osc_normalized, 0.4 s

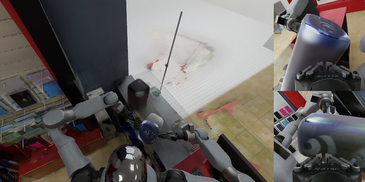R 283 -193 222, -4 100 -5, 76 0 -65, 10. L 354 -49 236, -37 -73 -57, -73 61 -30, 10. Camera -64 -28 1143, 64 1 -77, 4 -100 2

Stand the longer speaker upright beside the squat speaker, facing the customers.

[0.104, -0.050, 0.065, -0.007, 0.036, -0.042, 0.76, 0.107, -0.055, 0.063, -0.010, -0.003, 0.019, 0.76]
